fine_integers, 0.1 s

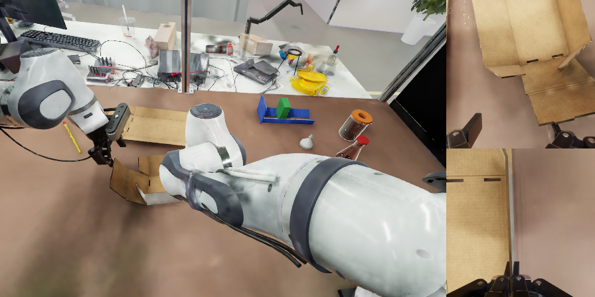R 355 -35 55, -3 0 -100, -100 -5 3, 4. L 473 226 104, -5 -25 -97, -99 15 1, 81. Camera 3 2 717, 63 -16 -76, -9 -99 13
35548,-3492,5498,22560,-21560,-421,375,47319,22650,10390,19078,-22248,2362,8091

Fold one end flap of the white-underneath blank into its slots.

36466,-3670,4309,22333,-22089,65,0,48091,21435,6284,17656,-22816,2968,8125
